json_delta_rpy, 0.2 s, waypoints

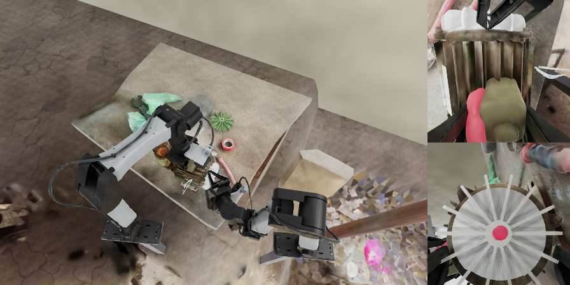R 182 44 82, 80 57 -19, -29 8 -95, 95. L 222 123 159, -9 -18 -98, -94 35 2, 46. Camera -136 15 966, 48 3 -88, 9 -100 1

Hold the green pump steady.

{"right": {"position": {"x": 3.7, "y": 8.9, "z": -1.0}, "rotation": {"roll": -0.4, "pitch": -0.3, "yaw": -0.1}, "grip": 0.90}, "left": {"position": {"x": -0.2, "y": 0.0, "z": 0.0}, "grip": 0.40}}
